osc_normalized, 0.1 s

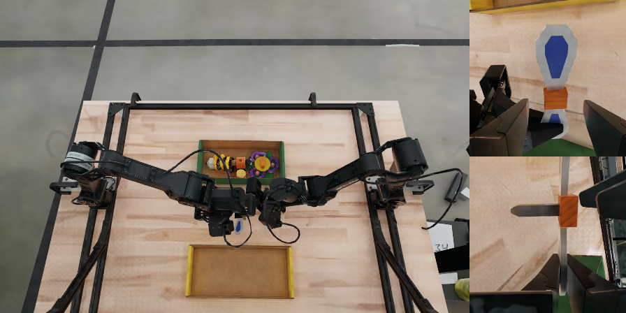R -26 -7 77, 1 86 -51, 26 49 83, 4. L -66 14 109, -1 -47 -88, 3 88 -47, 42. Camera -301 6 1047, 41 1 -91, 0 -100 -1

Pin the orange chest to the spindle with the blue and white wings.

[0.000, 0.000, 0.000, 0.000, 0.000, 0.000, 1.00, -0.003, -0.006, -0.012, 0.000, 0.000, 0.000, -0.04]
